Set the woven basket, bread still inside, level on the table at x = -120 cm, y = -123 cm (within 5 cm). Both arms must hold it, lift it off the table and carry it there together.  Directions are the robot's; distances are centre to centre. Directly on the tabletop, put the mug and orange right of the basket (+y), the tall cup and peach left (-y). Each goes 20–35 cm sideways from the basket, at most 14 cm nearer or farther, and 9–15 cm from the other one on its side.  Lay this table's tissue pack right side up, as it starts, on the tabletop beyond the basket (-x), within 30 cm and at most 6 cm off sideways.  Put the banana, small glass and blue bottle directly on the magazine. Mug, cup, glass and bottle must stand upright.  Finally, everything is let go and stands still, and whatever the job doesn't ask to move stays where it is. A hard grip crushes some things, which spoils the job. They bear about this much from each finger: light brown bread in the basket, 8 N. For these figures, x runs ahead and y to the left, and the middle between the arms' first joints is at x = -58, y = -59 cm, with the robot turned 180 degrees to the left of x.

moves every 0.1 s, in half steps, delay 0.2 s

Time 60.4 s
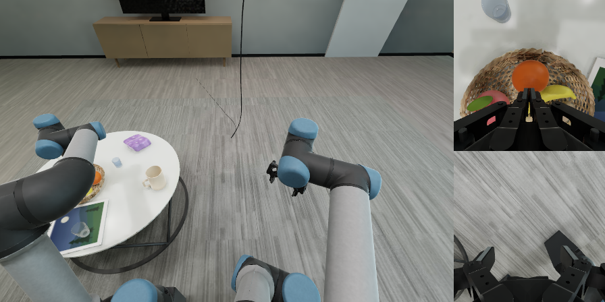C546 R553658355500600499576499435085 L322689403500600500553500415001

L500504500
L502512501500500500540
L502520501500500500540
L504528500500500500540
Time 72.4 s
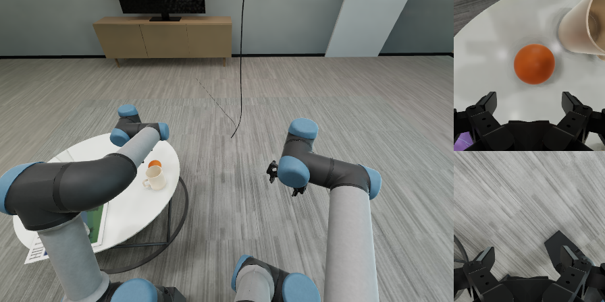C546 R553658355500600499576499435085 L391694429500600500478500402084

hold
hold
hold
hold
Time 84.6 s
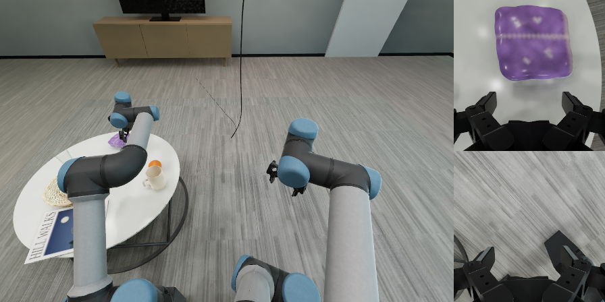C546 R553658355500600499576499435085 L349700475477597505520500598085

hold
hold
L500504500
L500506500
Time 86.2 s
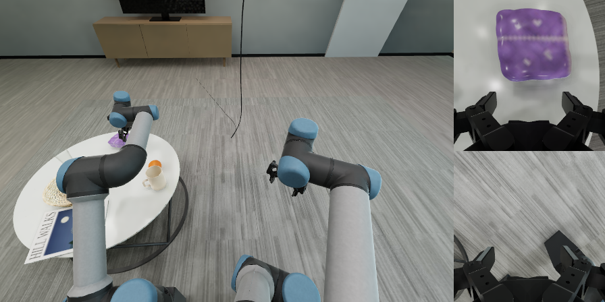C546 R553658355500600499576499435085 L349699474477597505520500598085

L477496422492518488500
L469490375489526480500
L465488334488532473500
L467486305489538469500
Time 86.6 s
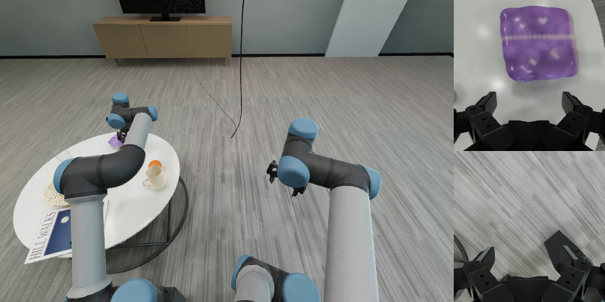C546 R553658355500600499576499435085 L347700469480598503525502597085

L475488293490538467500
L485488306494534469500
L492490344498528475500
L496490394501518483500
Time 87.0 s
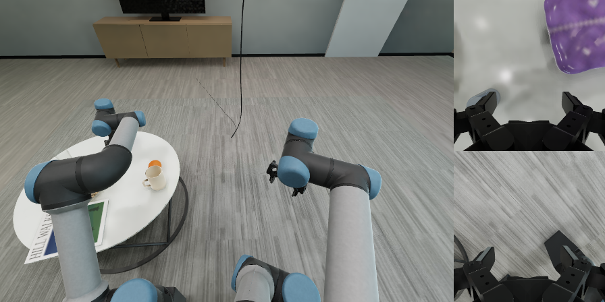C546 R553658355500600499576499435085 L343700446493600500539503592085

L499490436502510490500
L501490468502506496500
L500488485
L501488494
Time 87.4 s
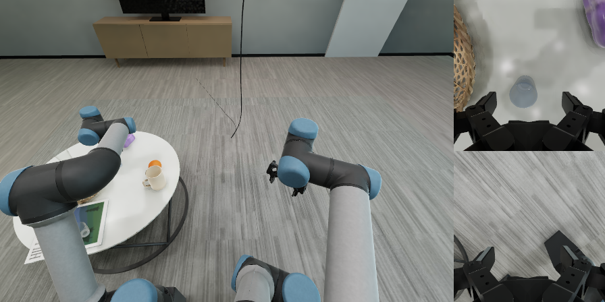C546 R553658355500600499576499435085 L342700434500600499546501589085

L502488496
L501490498
L500492500
L500496500
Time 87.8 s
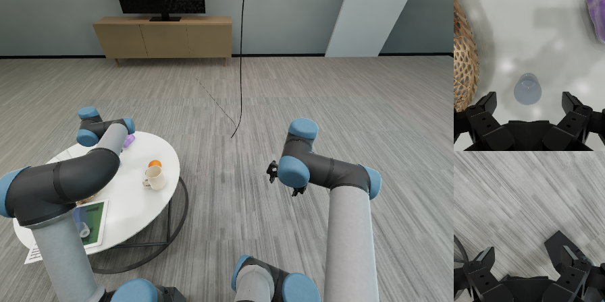C546 R553658355500600499576499435085 L343700433500600499547501588085

hold
hold
hold
hold
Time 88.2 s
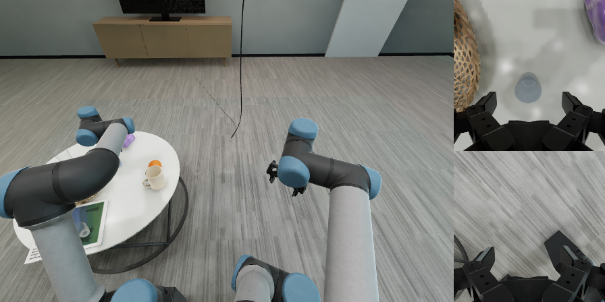C546 R553658355500600499576499435085 L343699433500600500547500588085

L500506500500514500490
L499512497500530500490
L499516497500544500481
L497520497498554499481
L499528497498544499490
L499536497498530499491
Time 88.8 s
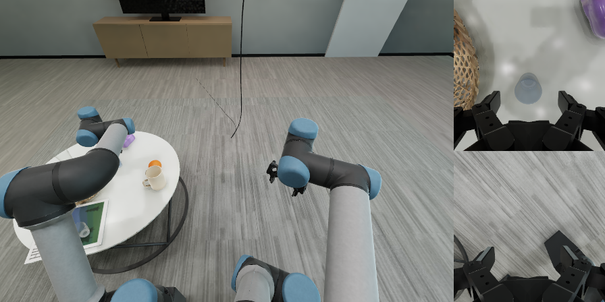C546 R553658355500600499576499435085 L342699432499600500558500582075

L499544497498518499500
L501550498498508499500
L500552500
L500554500
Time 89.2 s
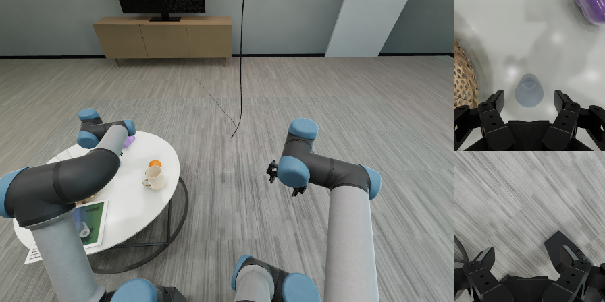C546 R553658355500600499576499435085 L342703432500600500568500574066

L500546500
L501538498
L501528498
L501522498
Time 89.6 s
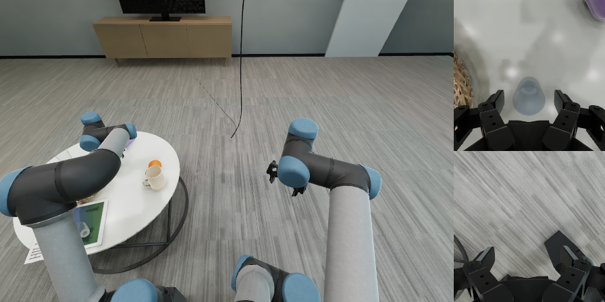C546 R553658355500600499576499435085 L342707432500600500568500573066

L501516498500500500460
L501514498500500500460
L501512498500500500460
L501510498
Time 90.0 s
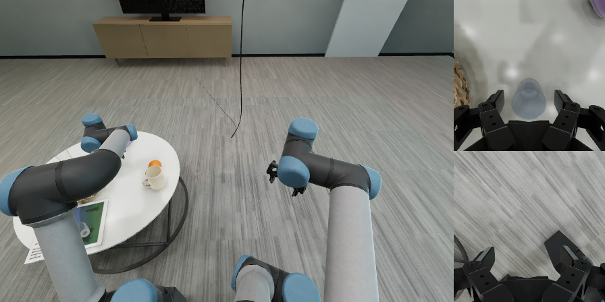C546 R553658355500600499576499435085 L342709432499600500568500573065

L500508500498500499460
L500506500498500499462
L500506500498500499462
L500506500498500499462
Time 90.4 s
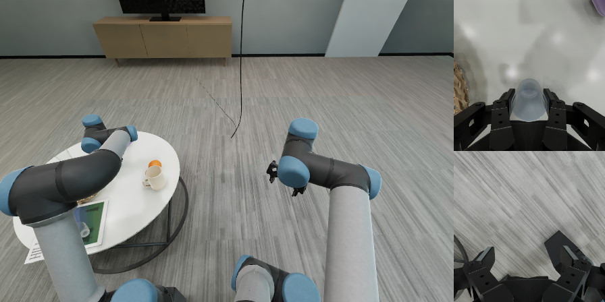C546 R553658355500600499576499435085 L342709432499600500568500573038

L501506498
L501506498
L501506498
L501506498
L501484498
L501464498
L500428489
L499394482
L497370468
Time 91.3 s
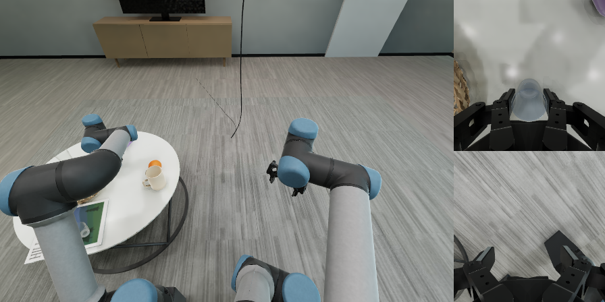C546 R553658355500600499576499435085 L342708432500600499568501573038

L496358455
L495356437
L494356423
L494362410
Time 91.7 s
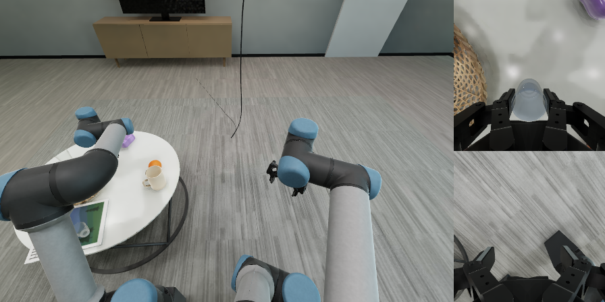C546 R553658355500600499576499435085 L342694428500600499568501573038

L494368399
L494396419
L497422442
L497450466
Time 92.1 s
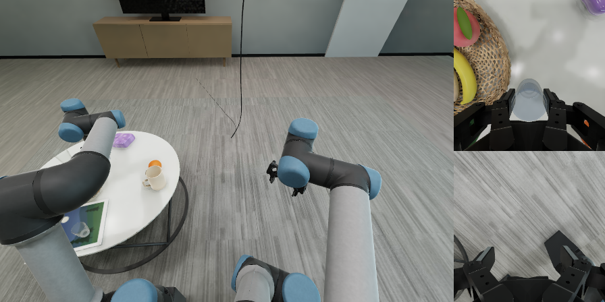C546 R553658355500600499576499435085 L341679418500600499568501573038

L499470482
L500480491
L501486494
L502488496
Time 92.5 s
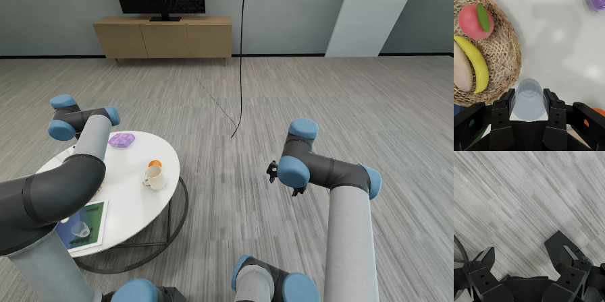C546 R553658355500600499576499435085 L341674414500600499568501573038

L501490498
L501492498
L500496500
hold
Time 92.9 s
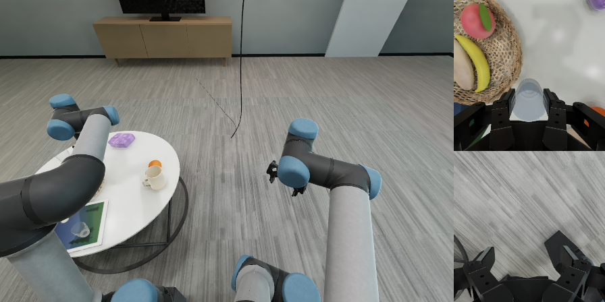C546 R553658355500600499576499435085 L341673413500600499568501573038

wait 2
L495506491
L487522459
L475544413
L468570357
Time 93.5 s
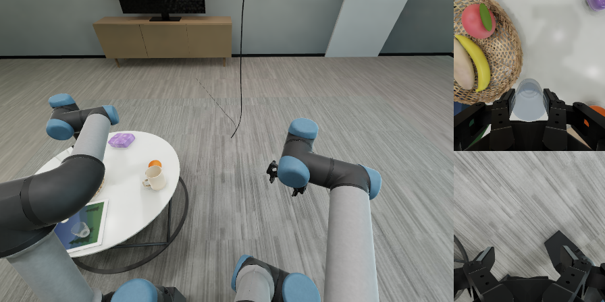C546 R553658355500600499576499435085 L341673412500600500568500573038

L465594306
L472614265
L482594307
L493598296
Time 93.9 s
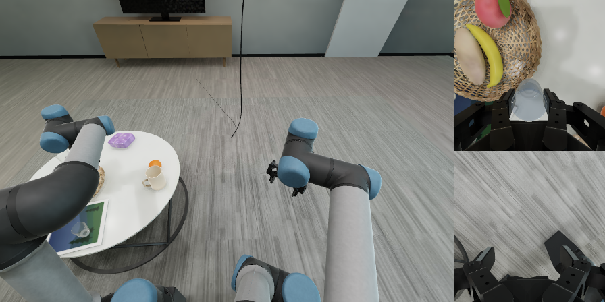C546 R553658355500600499576499435085 L337681395500600500568500573038

L505596299
L510594306
L514578338
L513556386
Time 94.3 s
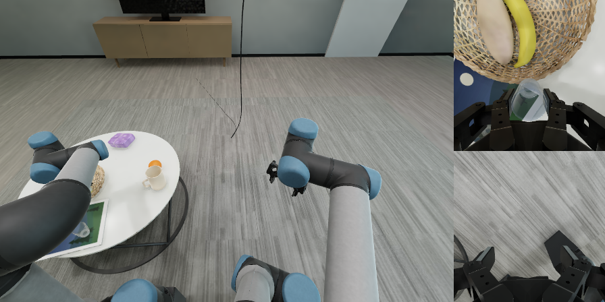C546 R553658355500600499576499435085 L336692371500600500568500573038

L509536430
L506522461
L504512480
L502508490
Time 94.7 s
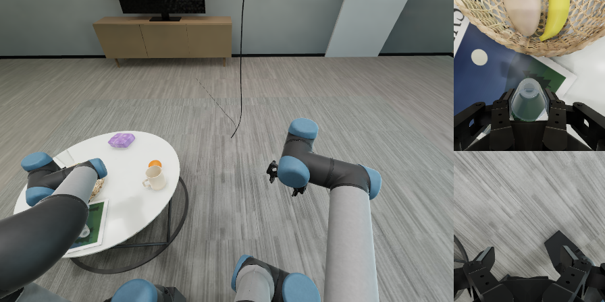C546 R553658355500600499576499435085 L337698358500600500568500573038

L502506495
L502504496
hold
hold
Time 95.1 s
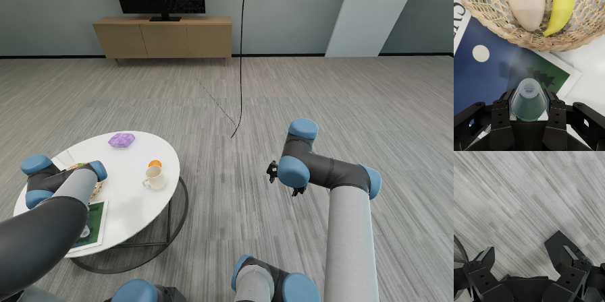C546 R553658355500600499576499435085 L337699356500600500568500573038

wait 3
L499510502
L500520500
L500530500
L500538500
L500542500
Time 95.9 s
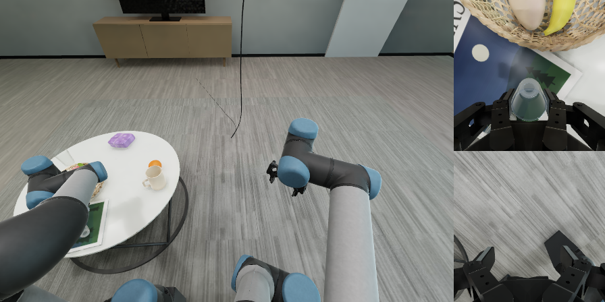C546 R553658355500600499576499435085 L337700356500600500568500573038

L500544500
L500538500
L500532500
L500524500
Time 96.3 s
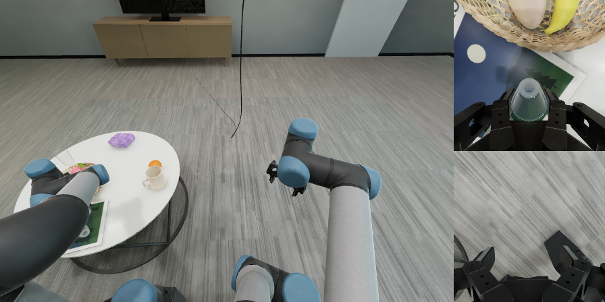C546 R553658355500600499576499435085 L337705356500600500568500573038

L500518500
L500512500
L500510500
L501508498500500500528
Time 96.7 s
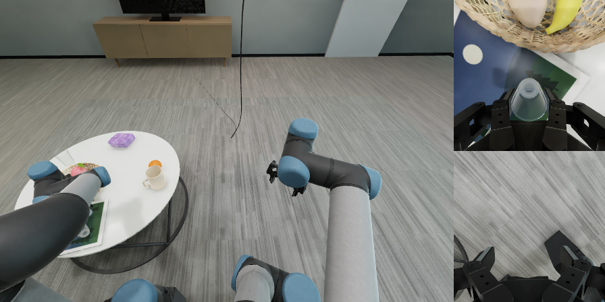C546 R553658355500600499576499435085 L337707356500600500568500573038

L501508498500500500528
L501506498500500500528
L500504500498500499528
L500490500498500499521
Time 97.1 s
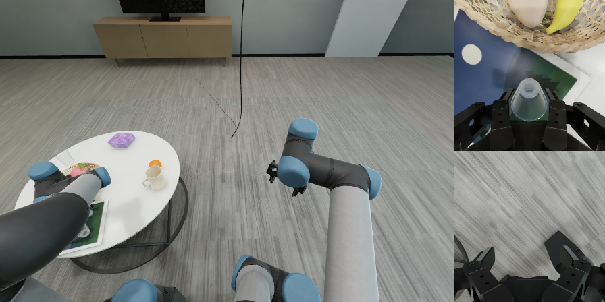C546 R553658355500600499576499435085 L337707356499600500568500573045

L500474500500500500507
L497450507500500500519
L493430512500500500519
L493432512500500500519
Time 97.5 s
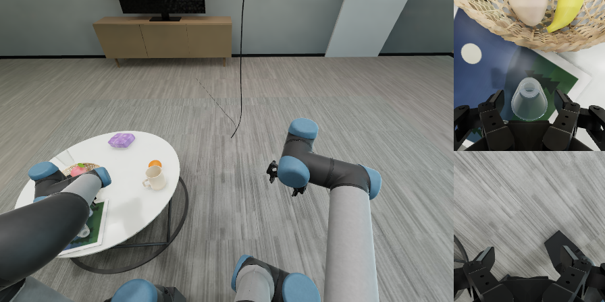C546 R553658355500600499576499435085 L337707356500600499568500573066

L493442510502500501519
L497458507502500501505
L498472505
L498480504
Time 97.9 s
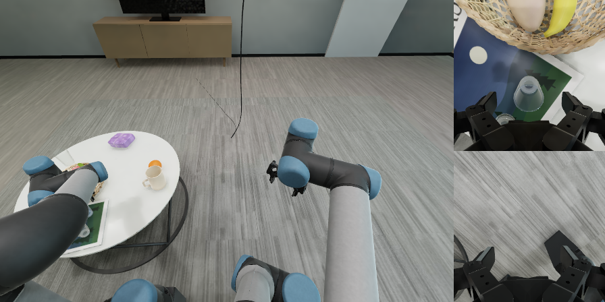C546 R553658355500600499576499435085 L336700357500600499568501573084

L498486504
L499488502
L499488502
L499490502
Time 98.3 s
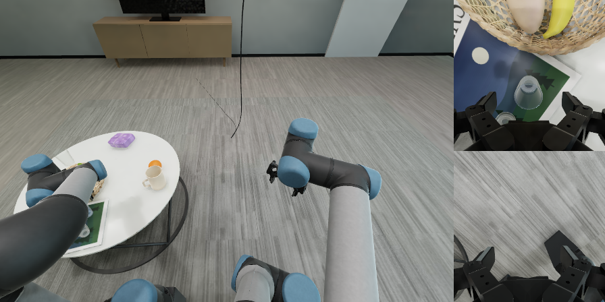C546 R553658355500600499576499435085 L336699357500600499568500573085

L499492502
L499496502
hold
hold
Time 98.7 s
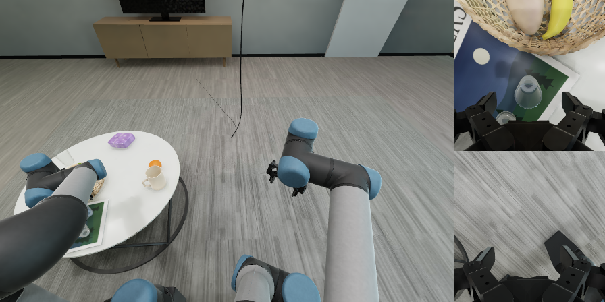C546 R553658355500600499576499435085 L336698358500600500568500573085

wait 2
L489500515500498500500
L463496556500488500500
L426496610500478500500
L393500661498466499500
L371510690498458499500
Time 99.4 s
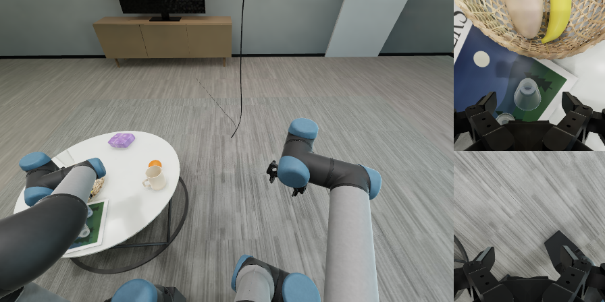C546 R553658355500600499576499435085 L334697361499600500566500575085

L370520692498458499500
L391524660498464499500
L426522610500474500500
L454518565500484500500
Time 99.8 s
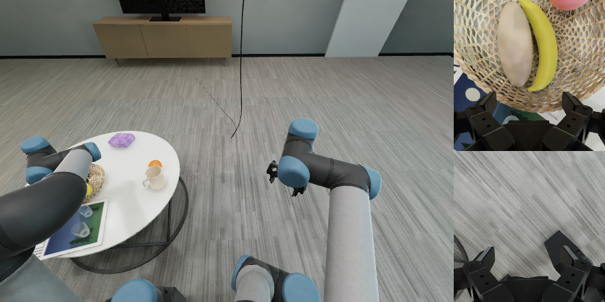C546 R553658355500600499576499435085 L319697384500600500553500585085

L477514533500492500500
L489512515
L495510507
L499508502
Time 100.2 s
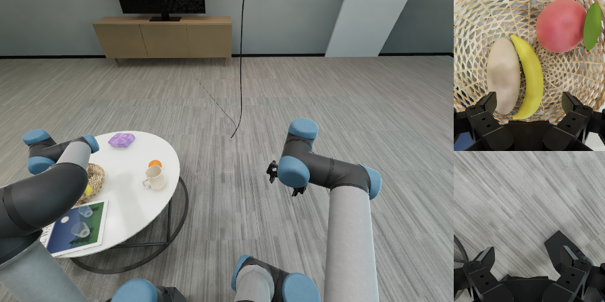C546 R553658355500600499576499435085 L314698391499600501548500588085

L500506500
L500504500
hold
hold
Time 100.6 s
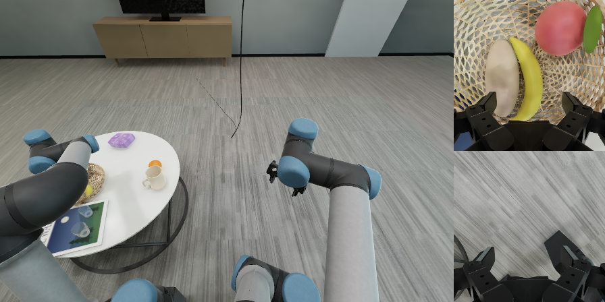C546 R553658355500600499576499435085 L313699392500600500547500588085

hold
hold
L503506503500500500487
L503514508500502500487
L506522511500502500474
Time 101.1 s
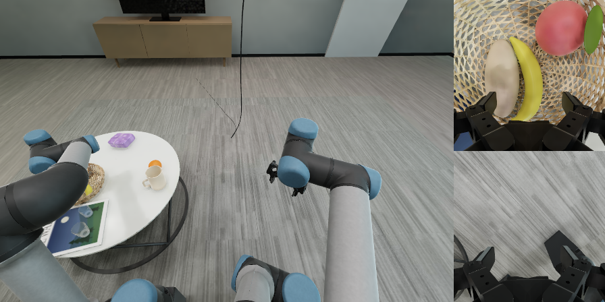C546 R553658355500600499576499435085 L313700392500600500547500588085

L509530515500502500475
L511534516500504500473
L512536516500504500474
L510536513500502500486
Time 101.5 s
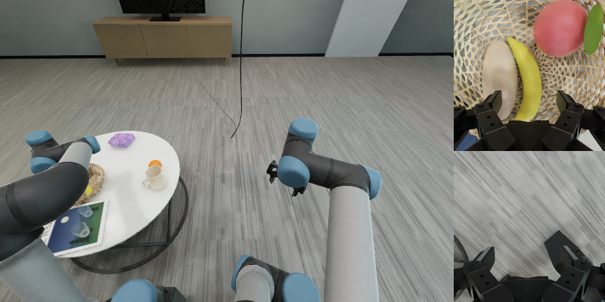C546 R553658355500600499576499435085 L313702393500600500548500588060

L509536510500502500487
L506536507
L505536504
L505532502
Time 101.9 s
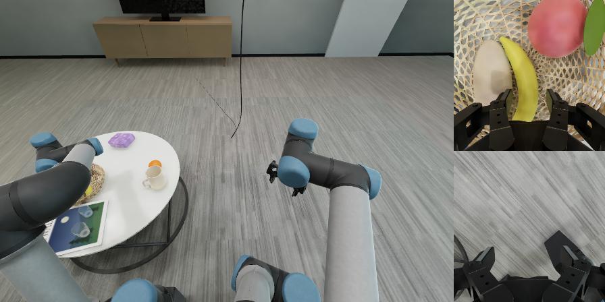C546 R553658355500600499576499435085 L314706394500600500548500588046

L505526502
L507524505
L508522506
L508524508
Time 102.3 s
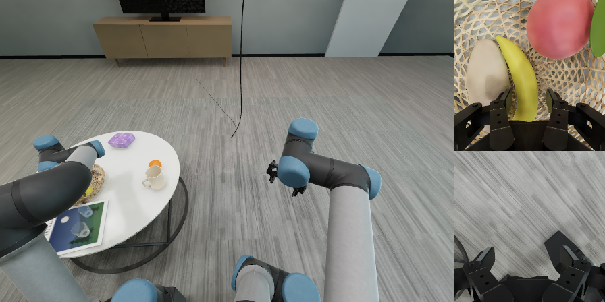C546 R553658355500600499576499435085 L314709394500600500548500587046

L509524508
L508520508
L508516506
L507512505
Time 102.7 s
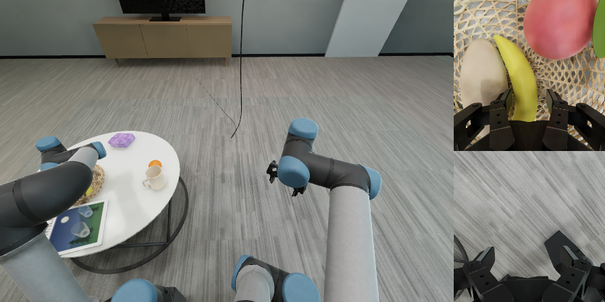C546 R553658355500600499576499435085 L315711395499600500549500587046

L505508502
L505506502498500499460
L504506502498500499460
L504504502498500499460
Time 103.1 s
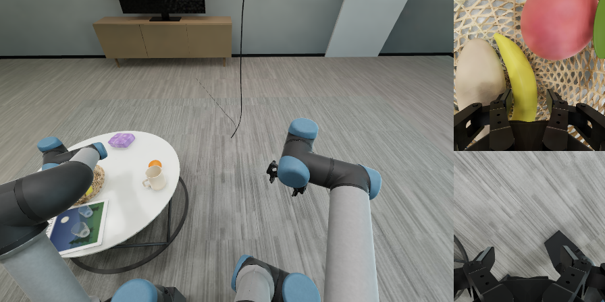C546 R553658355500600499576499435085 L315712395500600500549500587046

L504502502
L502500501500502500469
L500498500500500500470
L500498500500500500471
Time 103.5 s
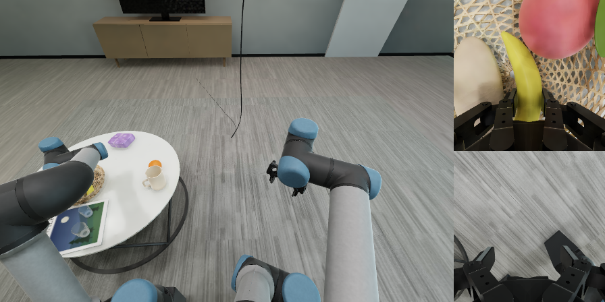C546 R553658355500600499576499435085 L315713396500600499549500587029

L500498500500500500471
hold
hold
hold
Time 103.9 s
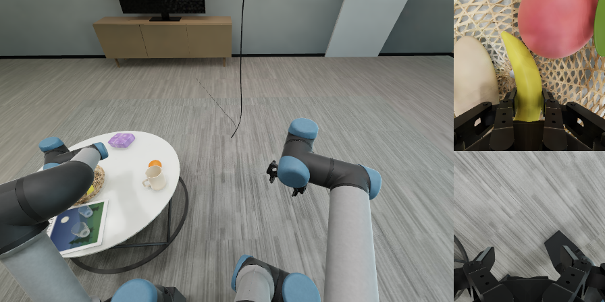C546 R553658355500600499576499435085 L316713396500600499549501587029

hold
L497474501
L497448501
L498402495
L499364488
L497340466
L498328445
L496366448
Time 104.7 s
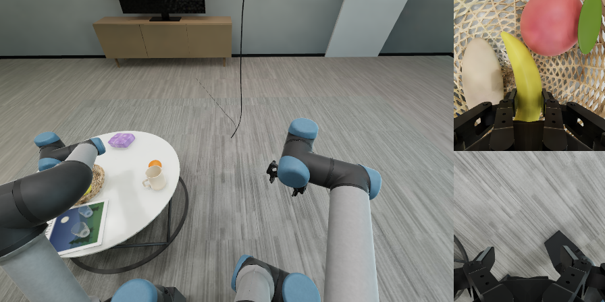C546 R553658355500600499576499435085 L316702395500600499549501587029

L495372426
L494376408
L495400421
L496422439
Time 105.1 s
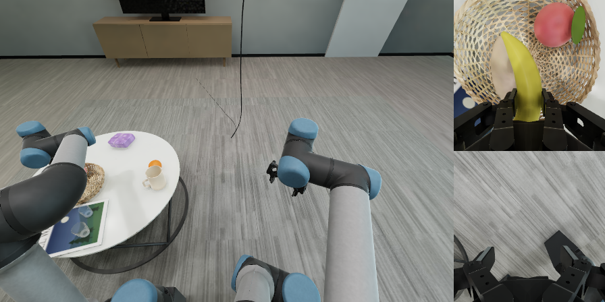C546 R553658355500600499576499435085 L315685388500600499549501587029

L497450462
L497472477
L497484488
L497490492
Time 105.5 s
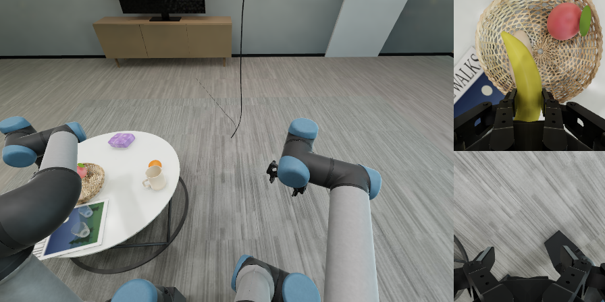C546 R553658355500600499576499435085 L315677381500600499549501587029

L498492495
L497494497
L499496497
hold
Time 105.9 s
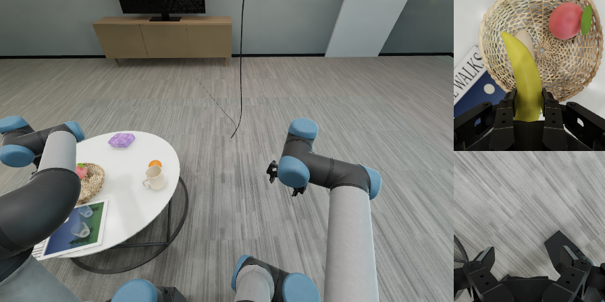C546 R553658355500600499576499435085 L315676381500600499549501587029

hold
hold
hold
L498508495500502500490
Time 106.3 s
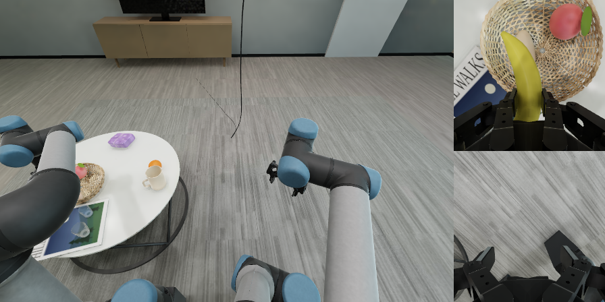C546 R553658355500600499576499435085 L315675380500600500549500587029

L494522478500510500490
L488542453500520500490
L482566422500530500490
L480588391500540500490
L480606365500548500490
L486618343500554500490
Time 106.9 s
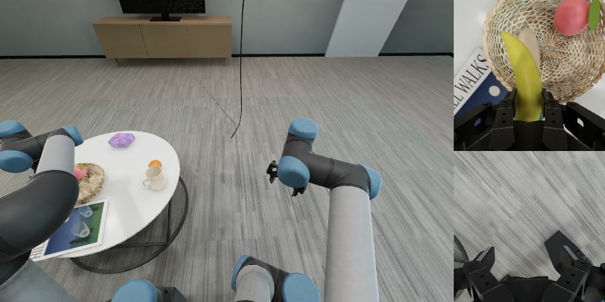C546 R553658355500600499576499435085 L313681374500600500556500583029

L494622334500558500490
L503618333500558500490
L510608343500554500490
L515592365500546500490
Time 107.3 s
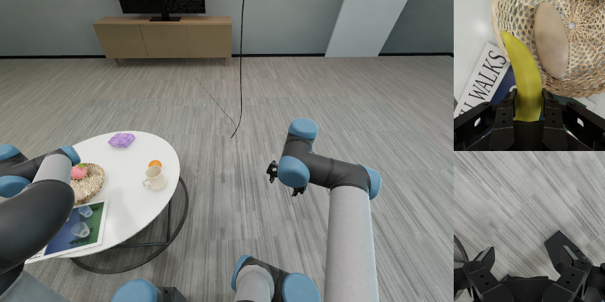C546 R553658355500600499576499435085 L311694356500600500573500568029

L515568395500534500490
L513546431501522498490
L509526460501512498490
L505514478501506498490
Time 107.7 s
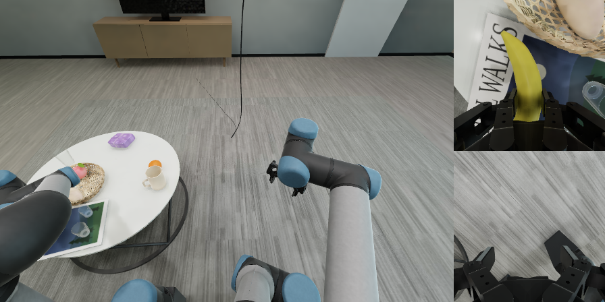C546 R553658355500600499576499435085 L313704341500600500584500554029

L502508490
L502504495
L501504498
hold
